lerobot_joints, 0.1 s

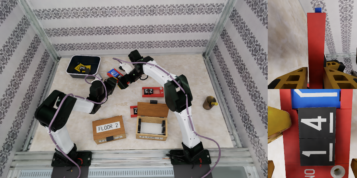R joints 31 129 112 -49 -27 -13, 415 29 103, 8 57 -82, 78 -55 -31, 92. L joints -27 104 39 51 2 -75, 423 90 115, 86 -45 -25, 9 -34 93, 16. Camera -167 -41 893, 56 2 -83, -1 -100 -3
{"right_j1.pos": 30.8, "right_j2.pos": 129.1, "right_j3.pos": 112.0, "right_j4.pos": -49.2, "right_j5.pos": -27.1, "right_j6.pos": -13.2, "right_grip.pos": 99, "left_j1.pos": -26.9, "left_j2.pos": 103.7, "left_j3.pos": 38.7, "left_j4.pos": 50.6, "left_j5.pos": 1.9, "left_j6.pos": -74.9, "left_grip.pos": 17}

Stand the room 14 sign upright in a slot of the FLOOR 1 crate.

{"right_j1.pos": 30.8, "right_j2.pos": 129.2, "right_j3.pos": 112.3, "right_j4.pos": -48.9, "right_j5.pos": -26.3, "right_j6.pos": -13.1, "right_grip.pos": 99, "left_j1.pos": -26.9, "left_j2.pos": 103.7, "left_j3.pos": 38.7, "left_j4.pos": 50.6, "left_j5.pos": 1.9, "left_j6.pos": -74.9, "left_grip.pos": 0}
